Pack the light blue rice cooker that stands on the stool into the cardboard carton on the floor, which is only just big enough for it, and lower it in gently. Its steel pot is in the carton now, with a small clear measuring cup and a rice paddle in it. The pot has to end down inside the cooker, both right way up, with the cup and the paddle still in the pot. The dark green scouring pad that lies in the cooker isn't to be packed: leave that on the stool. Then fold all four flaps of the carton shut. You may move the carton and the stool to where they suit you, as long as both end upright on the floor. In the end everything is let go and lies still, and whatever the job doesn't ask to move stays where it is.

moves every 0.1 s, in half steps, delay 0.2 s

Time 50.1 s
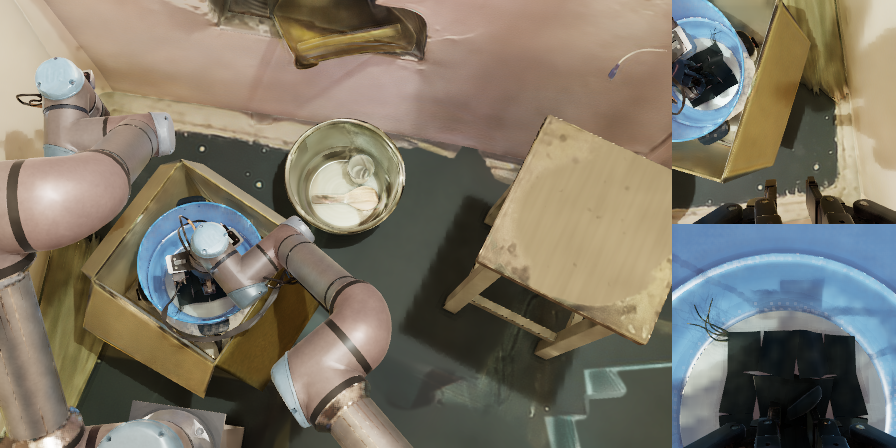C576 R418969331480598494476501597022 L380884385500600500404500527026

R508504495498500498478
R508504495498500498478
R508504495
R506504495
R506504495
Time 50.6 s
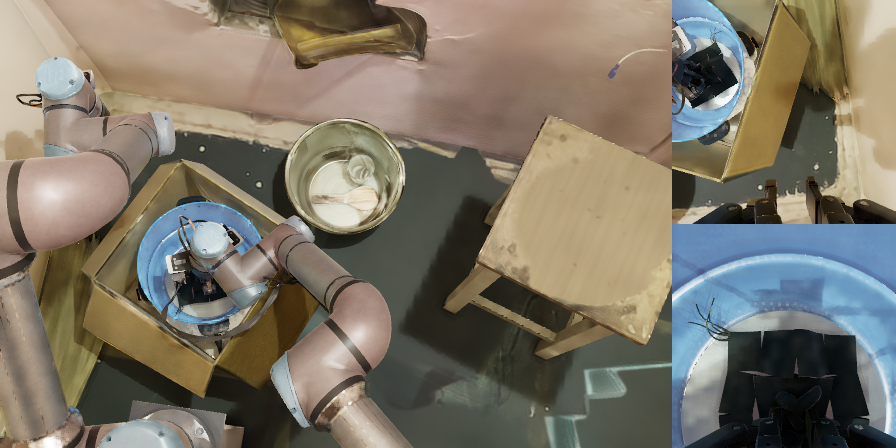C576 R418968331480598494476501597021 L380884385500600500404500527026

R506504495
R506498495
R508494497
R510478497
R512462501
R517430504
R519400510500500500481
R524364515502500502483
R528338517502500502483
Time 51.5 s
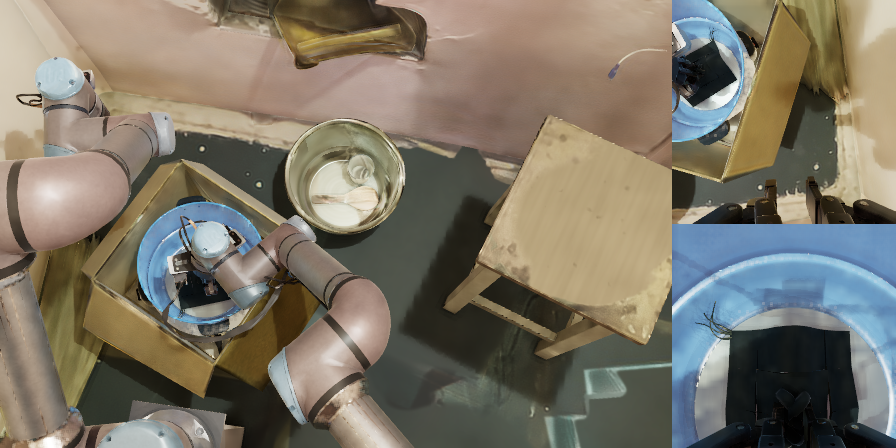C576 R420964330481598493476503597016 L380884385500600500404500527026

R534312516502500502483
R538292518
R544278517
R550268517
R564266515502500496490
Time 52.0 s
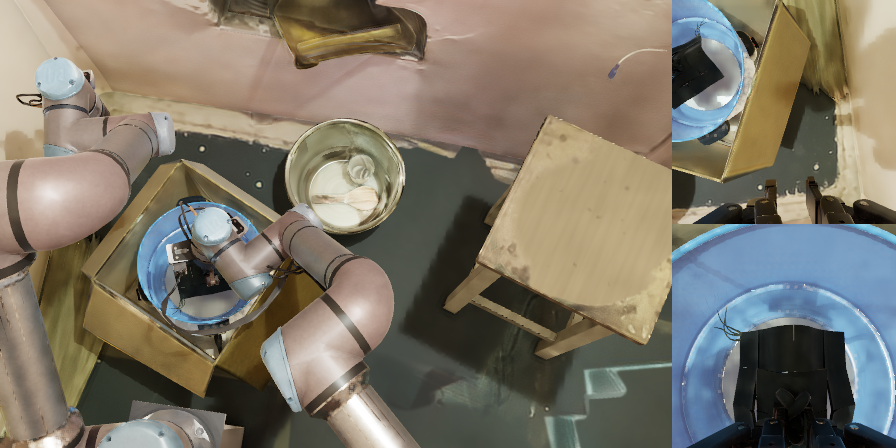C576 R425938332481598493476502597016 L380884385500600500404500527026

R578264513503500494490
R602270511505500487490
R622274509506500483490
R644280508508500479490
R660286506508500477490
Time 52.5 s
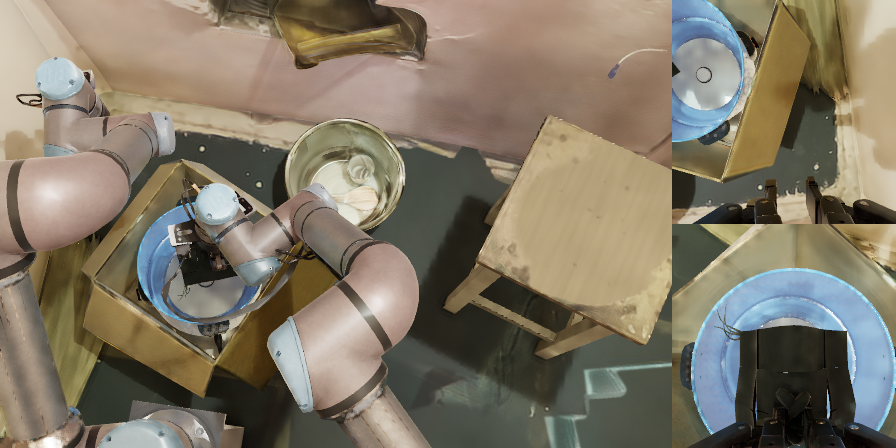C576 R438901335486599495476502597016 L380884385500600500404500527026

R671292503508498477490
R679298502508494479490
R687304499508488483490
R693310497507484487490
R699316496505478491490 L512504503500502498514
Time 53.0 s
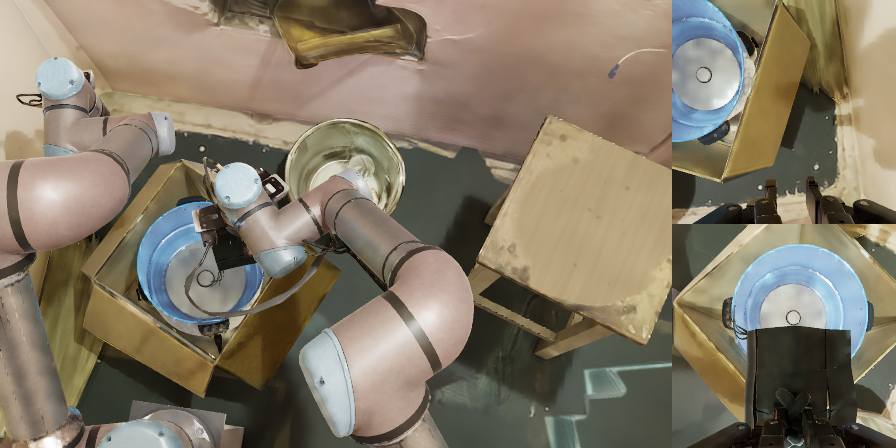C576 R460873336496600498475501597016 L380884385500600500404500527026

R703322494504474496490 L525508505502502498514
R705324493502472498490 L556516512504506496514
R706326491500470498490 L581524519505508493514
R708328491500468500490 L620536527507512491500
R708328491500468500490 L649544536511516489500
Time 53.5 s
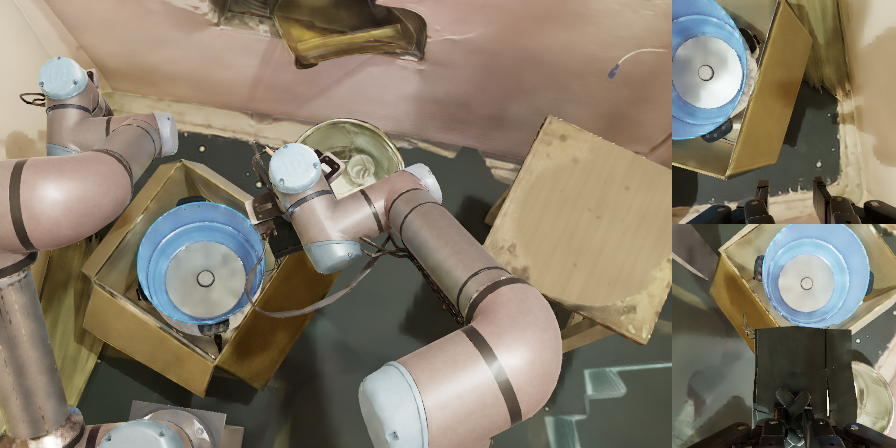C576 R490846335500600500463500593016 L384885386501600501404500528040

R710336491500468500490 L678552543513518487500
R712342489500468500490 L694556547515520486500
R718362490500470500490 L707560550515520486500
R726380489500472500490 L713562551514522484500
R736410490502474500490 L715562551516522484500
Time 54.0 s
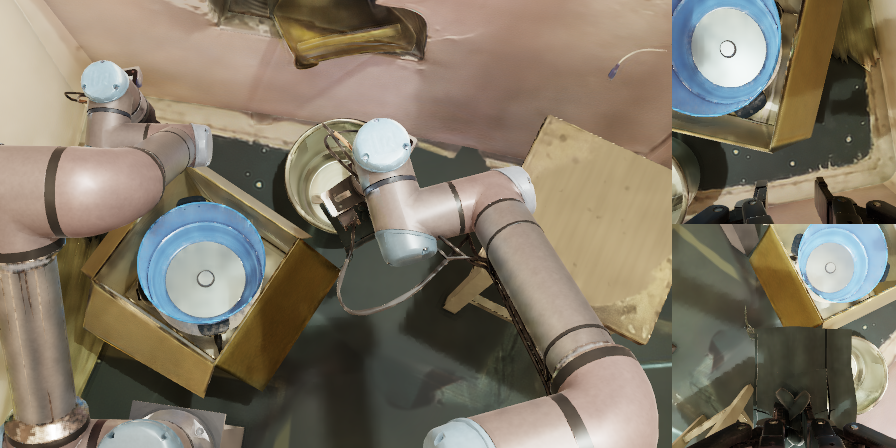C576 R522821335500600499448501585016 L409892392507599507407504537040

R744434489502476500490 L717560552516522484500
R752456490502478502490 L713564551516522484500
R758472489500480500490 L709568551515520486500
R758486489500482500490 L692582547513518487500
R756494488500482500490 L678596545511516489500
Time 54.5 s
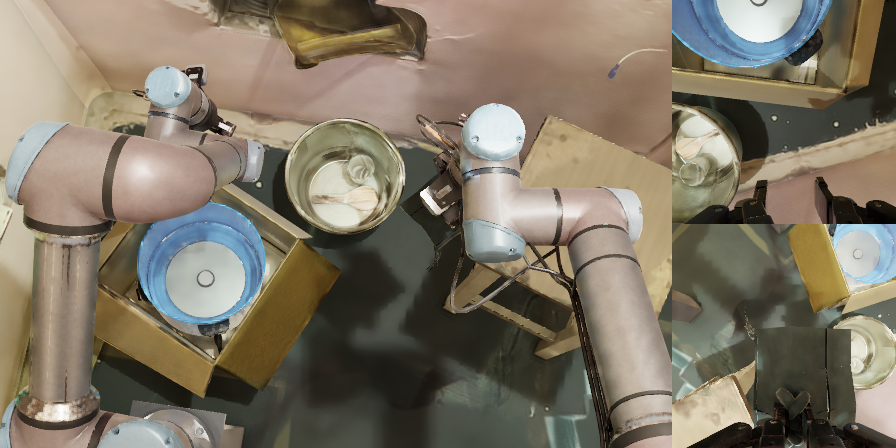C576 R558810334500600500437500578016 L441901401516598514412508548040

R742506487500484500490 L655616541509512491500
R728516485500486500490 L635632537507508493500
R695534484500490500490 L608648532504506496500
R667548485502492500490 L587660527
R627564488 L567664521
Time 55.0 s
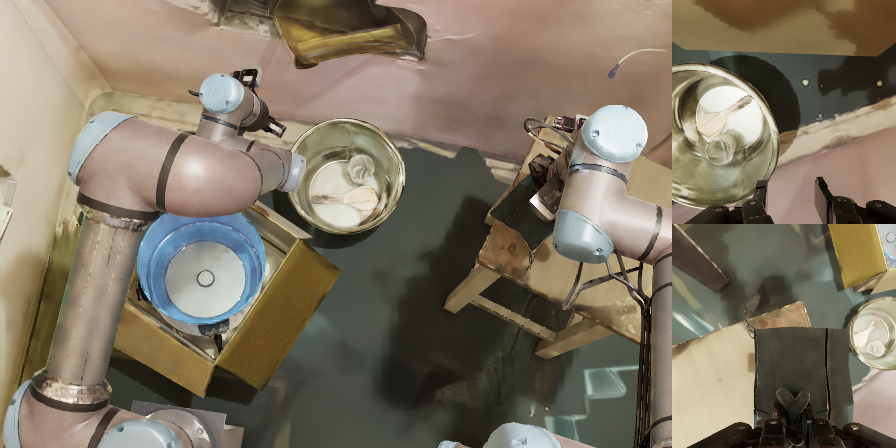C576 R597811333500600500430501572016 L466919408522596518416509554040

R595574489 L550664515
R561574491 L533648510
R538570494 L521632506
R522558496 L510602503
R510546497 L504580500
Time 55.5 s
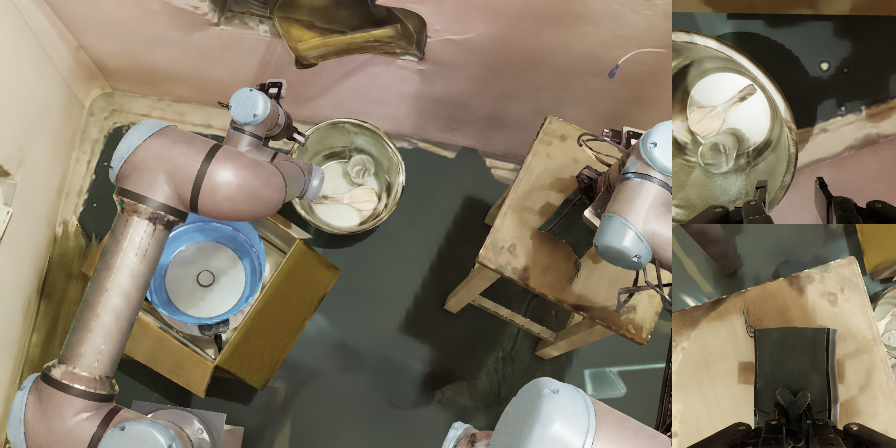C576 R611820332501600500429500571015 L473940410523596518417510555040

R506530497 L502552498
R502518498 L500532498
R502510498 L500518498
R500504498 L500510498
L500506500
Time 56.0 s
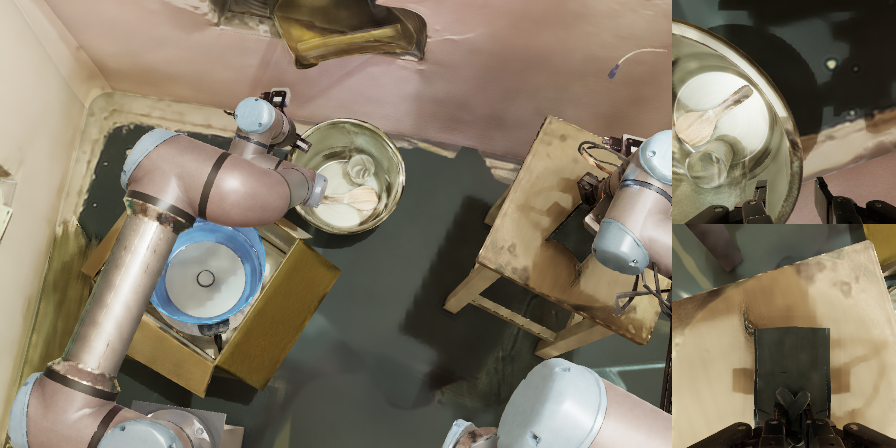C576 R612825331501600500429500571015 L474949410523596518417510555040

L500504500
hold
hold
hold
hold
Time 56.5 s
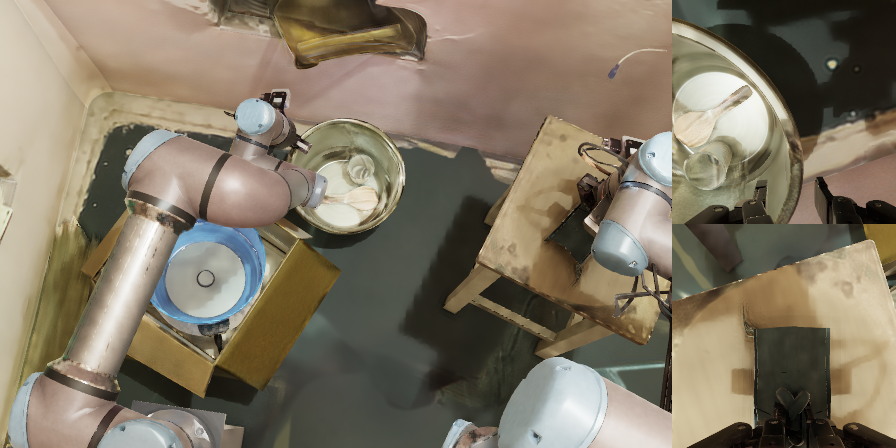C576 R612825331500600500429500571015 L474950410523596518417510555040

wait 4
R500500500498500500540
R500500500498500500540
R500500500500500500540
R500502500500500500540
R500502500500500500538
R500502500500500500524
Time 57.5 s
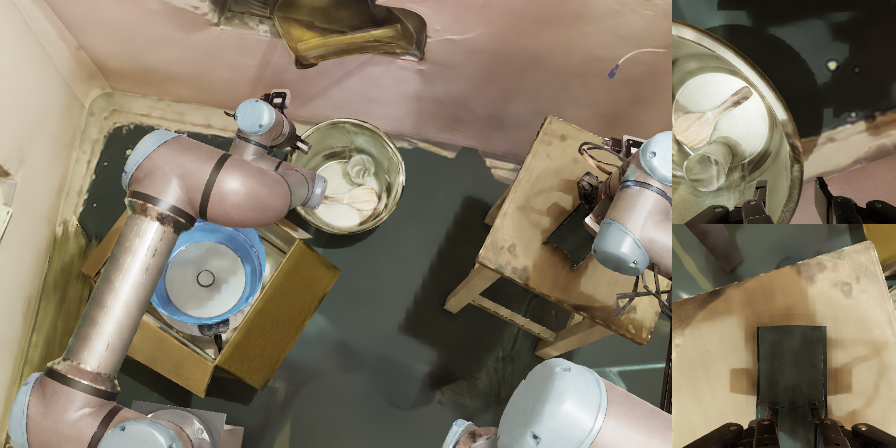C576 R612825331500600500429500571040 L474950410523596518417510555040

R500502500500500500510
R500502500500500500508
hold
hold
hold
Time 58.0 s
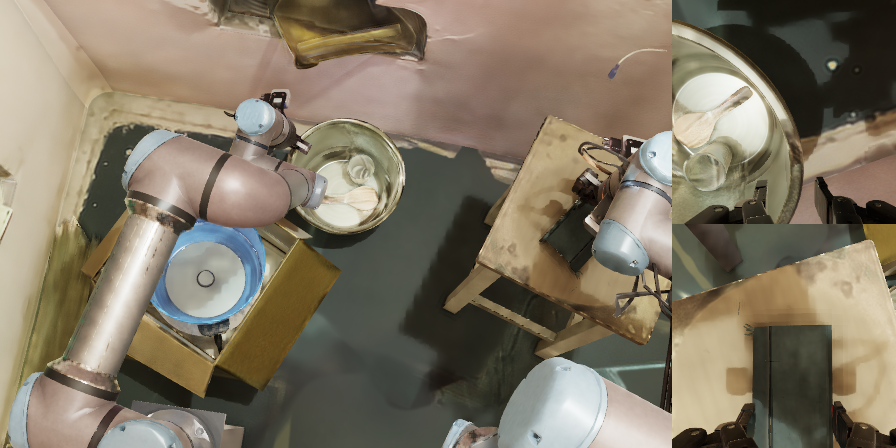C576 R612825331500600500429500571064 L474950410523596518417510555040

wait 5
R500490500
R500482500
R490466503
R481452508
R450444518498498496476
R424438526497496492476
R382446541495494489476
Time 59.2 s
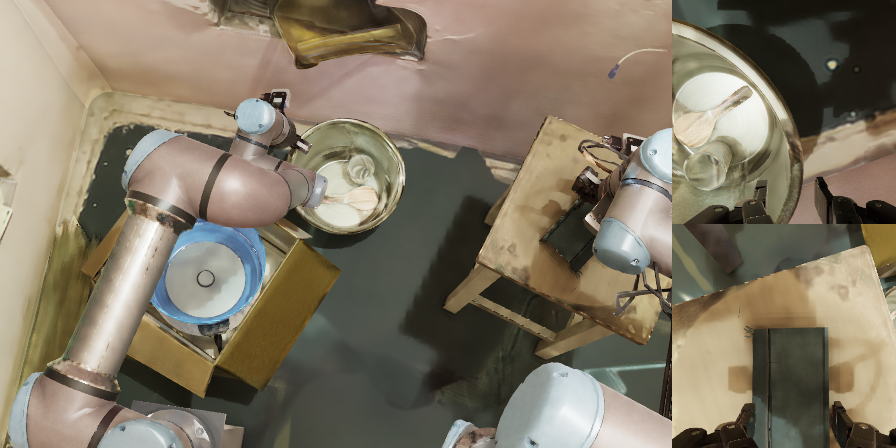C576 R610822332500600500429500571064 L474950410523596518417510555040

R347456553494492487490
R312470565494492483490
R289484572492490481500
R273494577492490479500
R263498581492488479500
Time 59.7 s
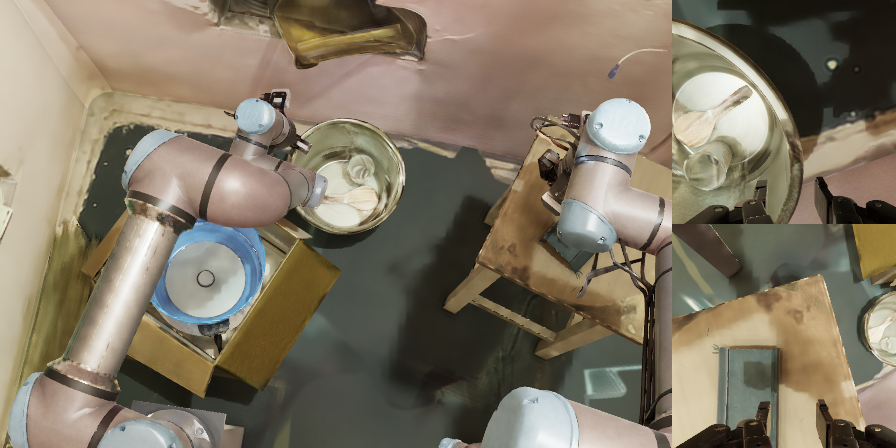C576 R589815339507600497427507568040 L474950410523596518417510555040

R269512578492488479500
R275526575492488479500
R300560566492490479500
R322588560492490481500
R359632550494490481500
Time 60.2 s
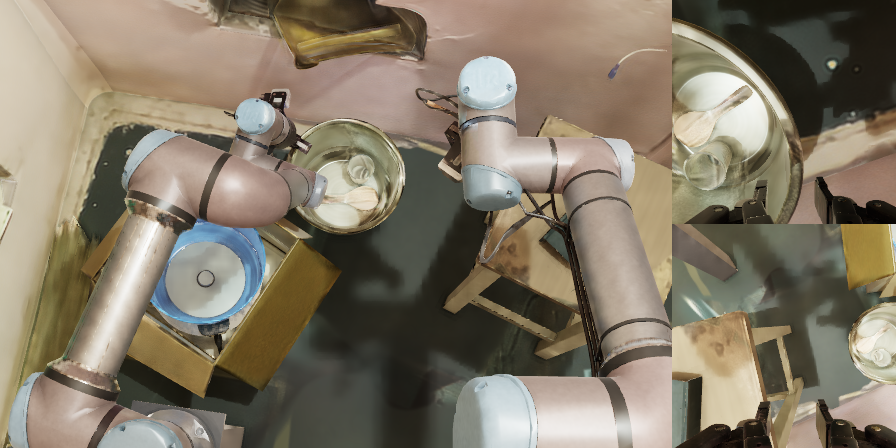C576 R556817351518598493424519563040 L474950410523596518417510555040

R388668541494490483500
R419702535494490483500
R443726532494492485500
R464740534494492485500
R478746537494494487500
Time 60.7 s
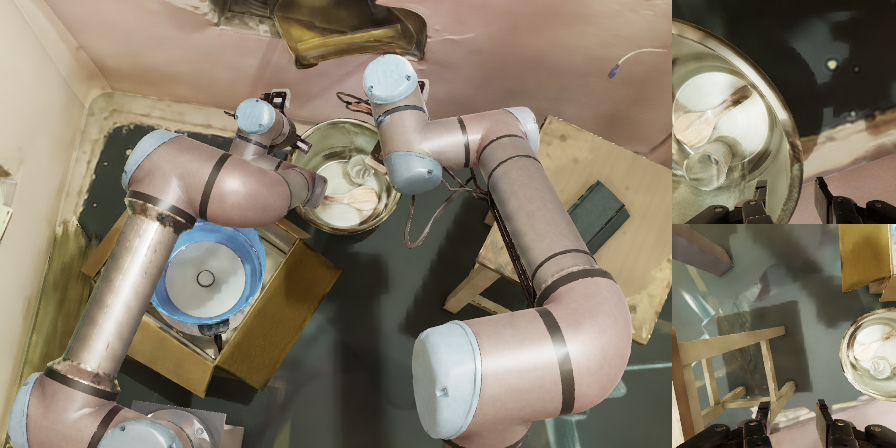C576 R537840358528596490424528558040 L474950410523596518417510555040

R492750541495494489500
R503752544497496490500
R509752545497496492500
R513752547497496492500
R511748545497496494500
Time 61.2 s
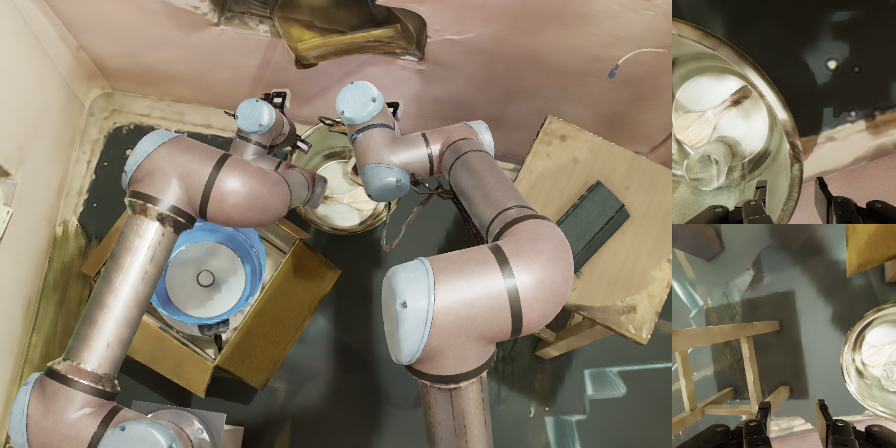C576 R535877364534593489424535555040 L474950410523596518417510555040

R511744543497496494500
R504736538497496494500
R497730530497498494500
R490718523
R484708518
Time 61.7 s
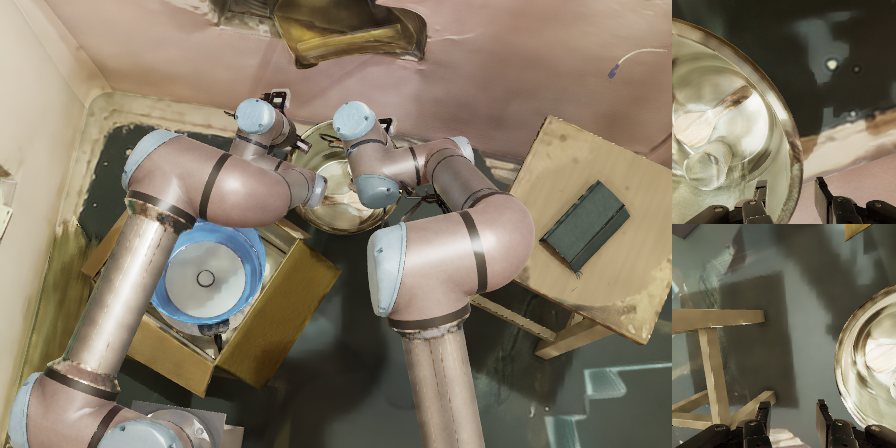C576 R536913371538592488424538553040 L474950410523596518417510555040

R481684512500498496500
R481662510
R485626508
R487598506
R492564503
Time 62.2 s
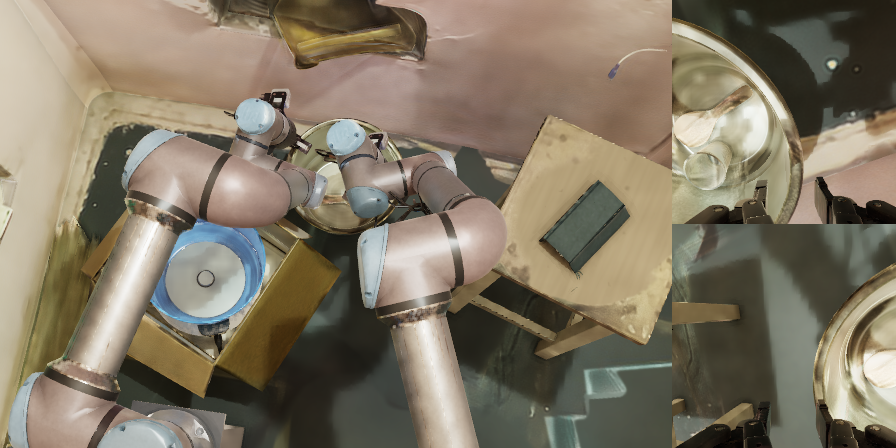C576 R534942373539591488424539552040 L474950410523596518417510555040

R494538501
R498520500
R498510500
R500506500
hold
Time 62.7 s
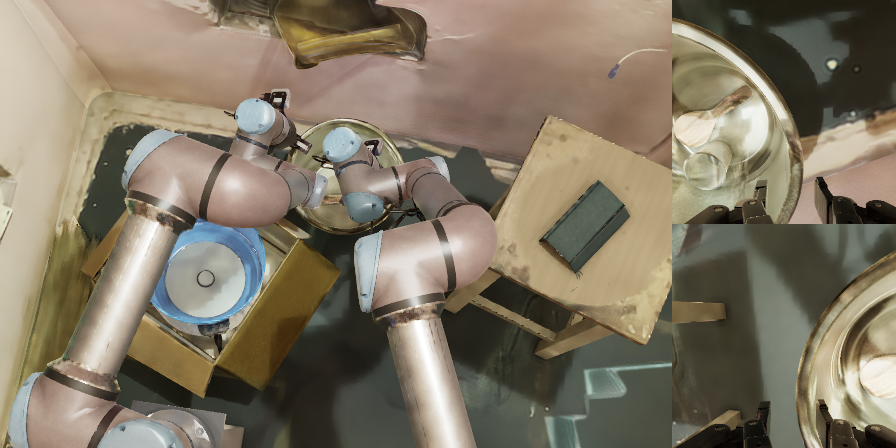C576 R533949374540591488424540552040 L474950410523596518417510555040

hold
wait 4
R500506500 L500506500
R500514500 L498514500
R502530500 L498530500
R502546502 L496544500
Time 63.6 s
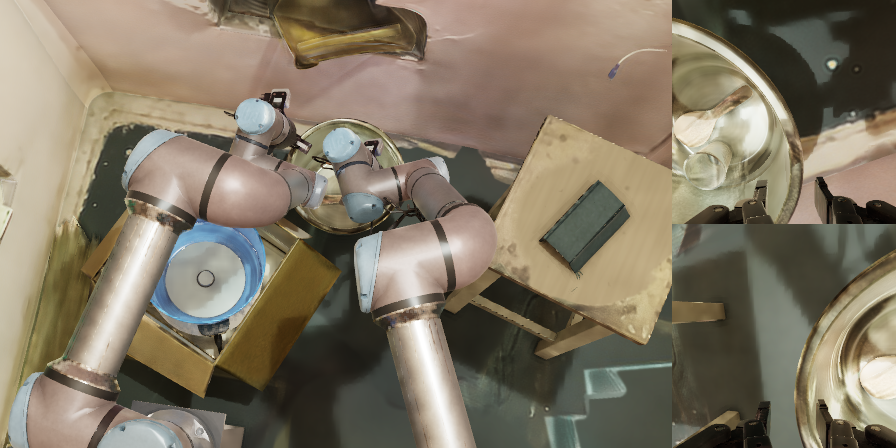C576 R533950374540591488424540552040 L474950411523596518417510555040

R502554502 L496554500
R502558502 L496558500
R502550500 L498552498
R504540500 L498544498
R502528500 L498530498
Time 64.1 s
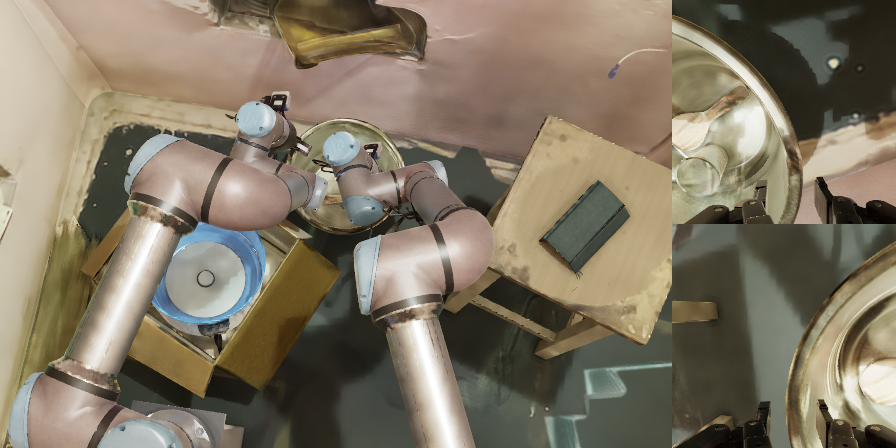C576 R533957374540591488424540552040 L474957411523596518417510555040

R502516500 L498520498
R502508502 L498512498
R502504502 L498508496
L500504496
hold
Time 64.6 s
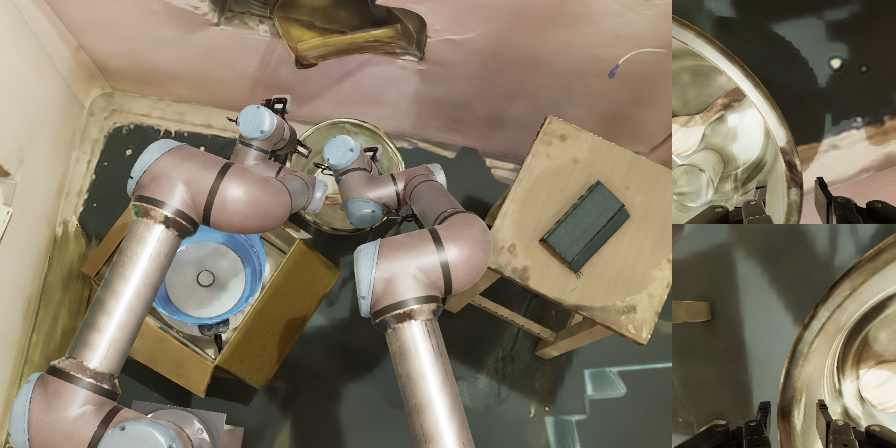C576 R533960374540591488424540552040 L474960411523596518417510555040

hold
hold
hold
hold
hold
L502496504
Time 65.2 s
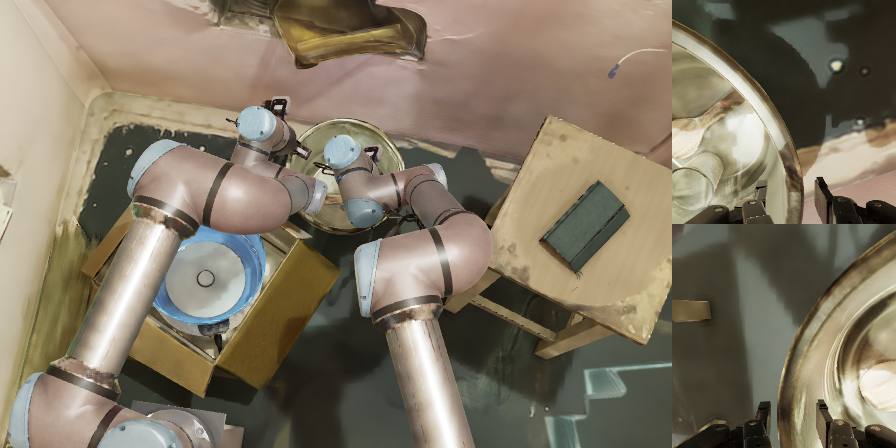C576 R533960374540591488424540552040 L473961410523596518417510555040

L502496504
L500496504
R500504498 L500498504
R500506498 L500500504
R500506500
R500506500
R498504502500500500460 L500504500500500500460
R500502500500500500460 L498504498500500500460
R500502500500500500460 L498506498500500500460
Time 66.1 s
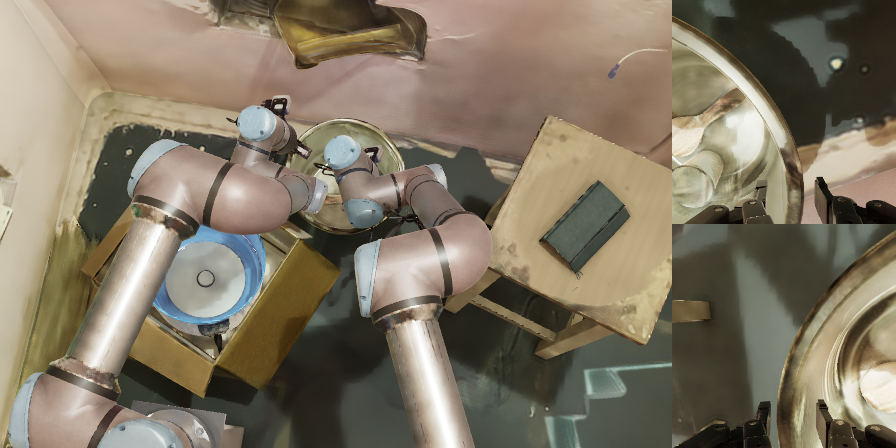C576 R533961374540591488424540552040 L474960411523596518417510555040

L498506496
R500500500500500500475 L498506496500500500473
R500500498500500500483 L496506496500498502488
R502502498498500498483 L494504497500498502492
R502502498498500498483 L494504497500498502491
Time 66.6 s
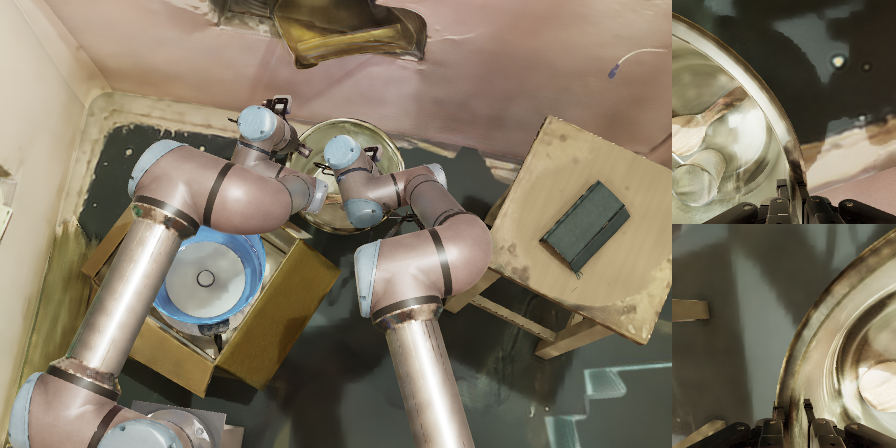C576 R533961374540591488424540552017 L475960411524595518417510555009

R502502496 L494504497498500502491
R502502496 L494504497
R502502496 L494504497
R502502496 L494504497
R502502496 L494504497
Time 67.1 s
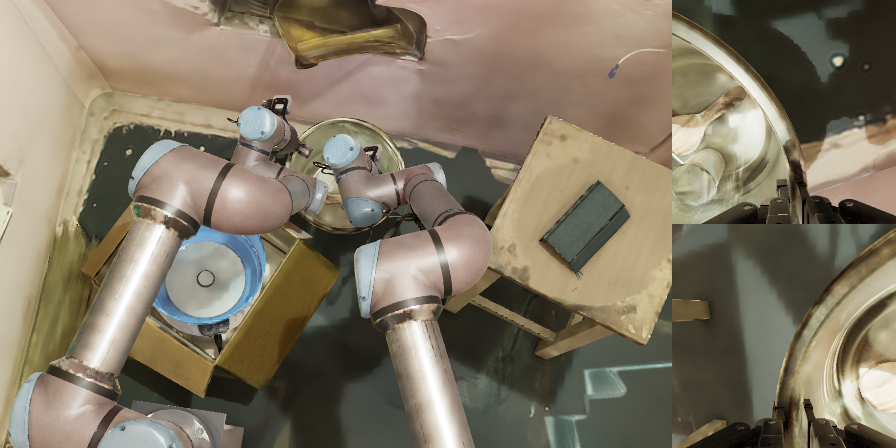C576 R533961374540591488425540552017 L475960411524595518417510555009

R502502496 L493504495
R502502496 L493504495
R502496496 L493498495
R502492496 L493494495
R502472496 L493474495
R502452498 L494454497
R502412500 L496414500
R502380502 L499378508
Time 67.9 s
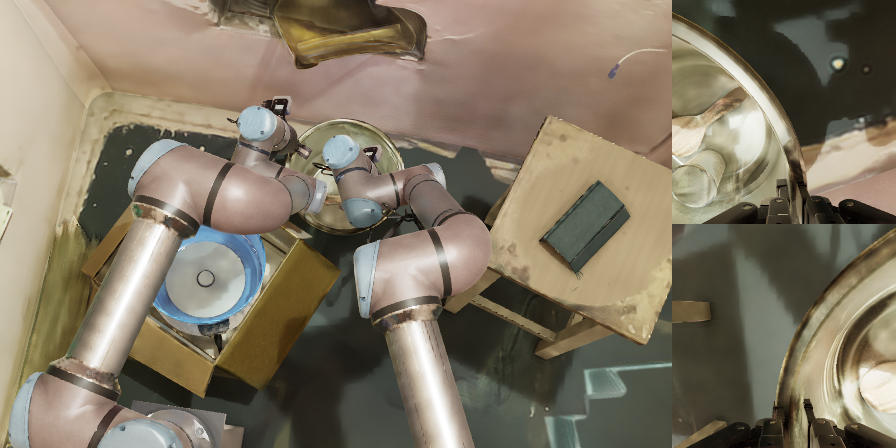C576 R533960373540591487425541552017 L474960410523596517417510555009

R502342502 L499340506
R502314502 L499310506
R502292498 L498290500
R501280492 L497276494
R500274482 L496272484
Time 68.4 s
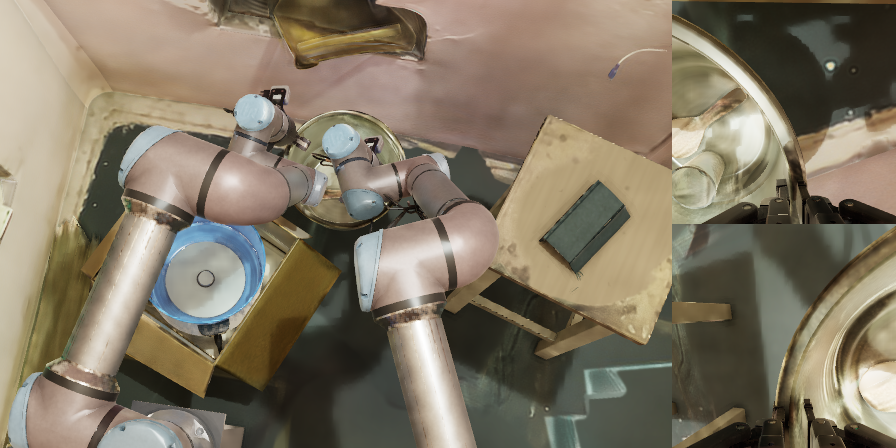C576 R533939374540591487425541552017 L474939410523596517417510555009

R499272472 L495270474
R496274460 L492270463
R492274451 L489272453
R478288446502496500490 L469286439502496500491
R465302441502492500490 L452300429502492500491
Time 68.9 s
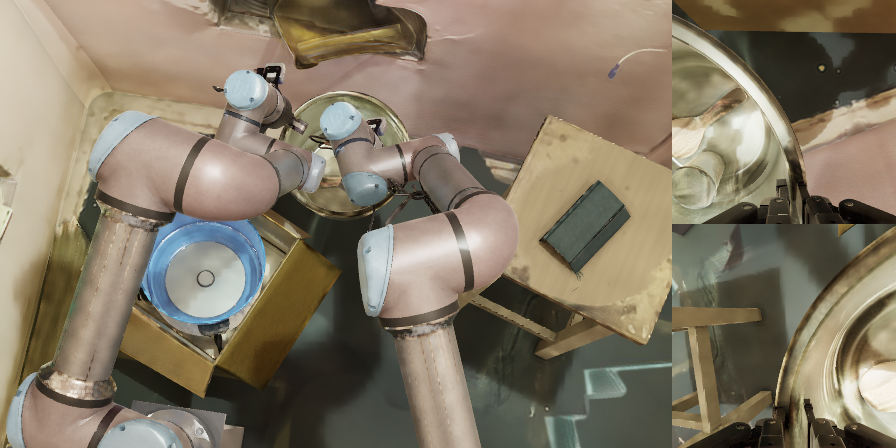C576 R532906370540591487425541552017 L473906407523596517417510555009

R439338444502482500490 L413336409502482500491
R416368449500474500490 L381368392502472500491
R384410456500462500490 L341408373500460500491
R361442463500452500490 L311440356500452500491
R341466467500446502490 L294464344500446502491
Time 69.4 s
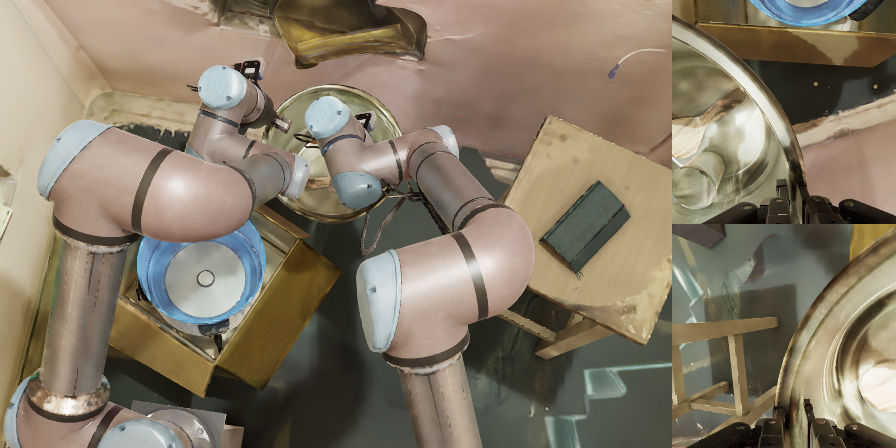C576 R524881362541591491421540546017 L462881394522596519413510548009

R330480471500442502490 L285478337500442502491
R326490471500442504490 L288482334500442504491
R326498469498444504490 L294486334498442504491
R331506462497446506490 L311486336497446508491
R336512458493450509490 L323484339495450511491
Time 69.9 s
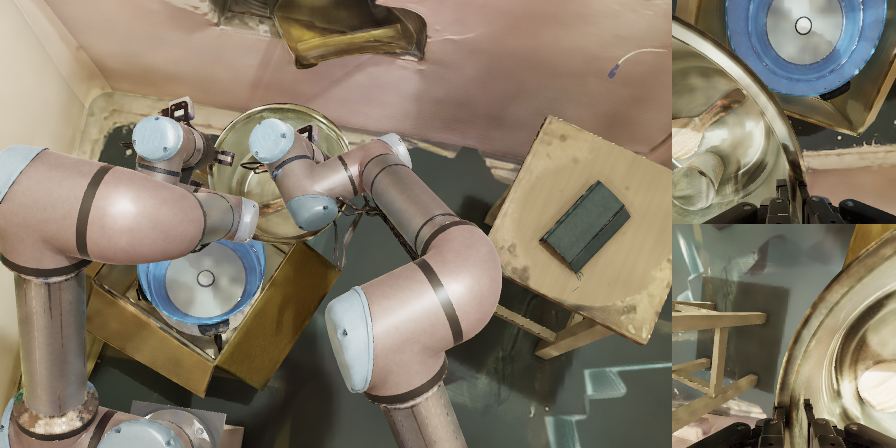C576 R499877357541591503410539521016 L431877370514596524403509521009

R340516451491454511490 L335482339493454513491
R343520449489456513490 L344482342491456513491
R356520450489460513490 L359482355491460513491
R366520452491464513490 L374482365491462513491
R393516462493470511490 L400484392493470511491
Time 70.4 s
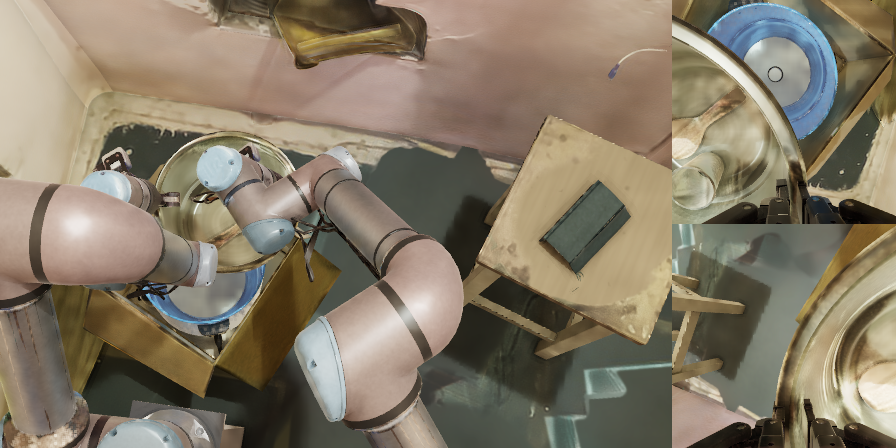C576 R475879351534594508406535496016 L406875347503597523400504496009

R416512469495478509490 L422488416495476509491
R445508480497486506490 L450490445497484506491
R466506488498492502490 L468494467498490504491
R483502494 L482494482
R492502499 L489496491
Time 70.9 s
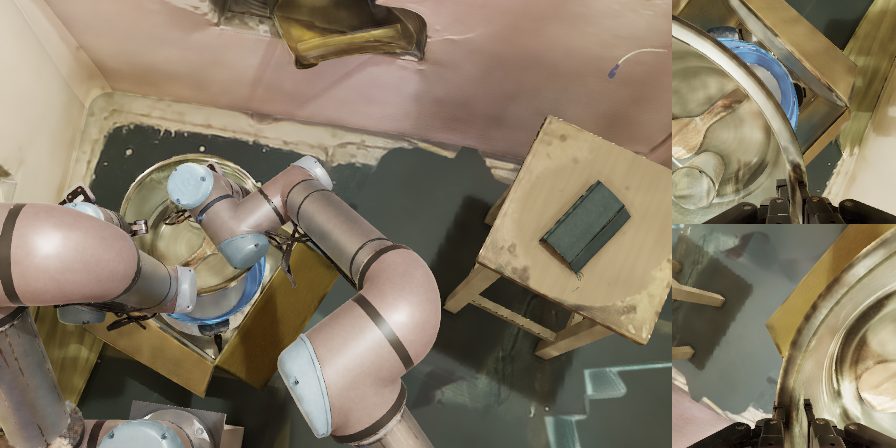C576 R461881346529595509406530483016 L393873333496598520401499483009

L493496495
L496496498
L498496498
L498496498
L498496498
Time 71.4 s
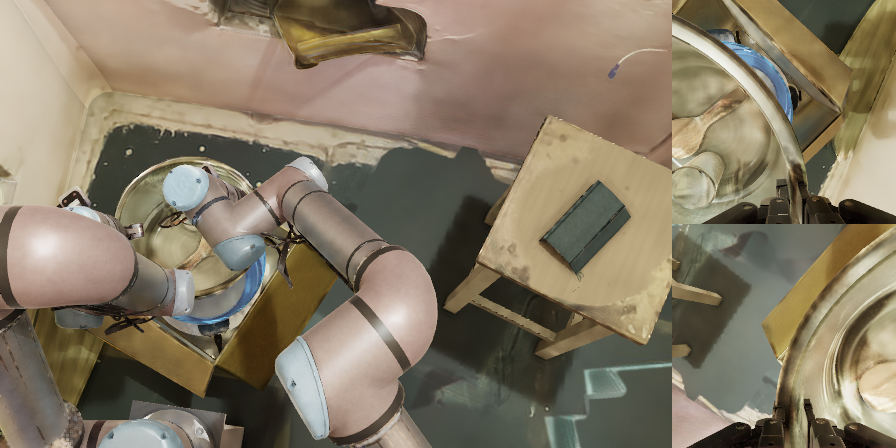C576 R460882346528595509406530483016 L392873332495598519402498482009

L498496500
hold
hold
hold
hold
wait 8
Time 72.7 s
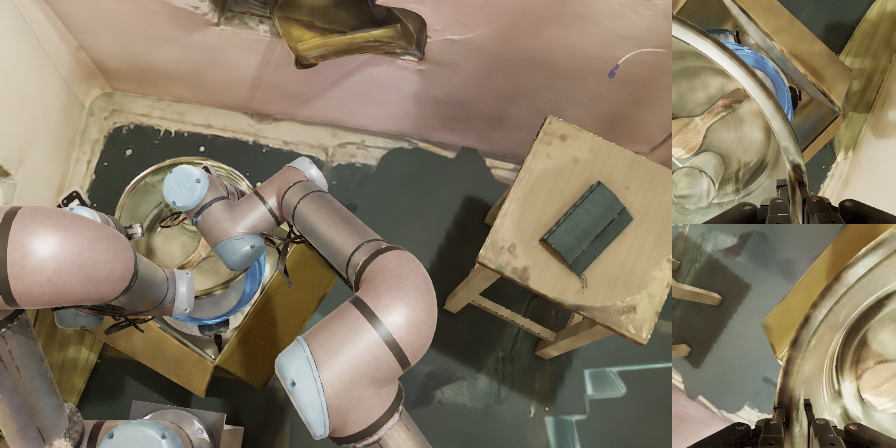C576 R460882346528595509406530483016 L392873332495598519402498482009

hold
hold
hold
hold
hold
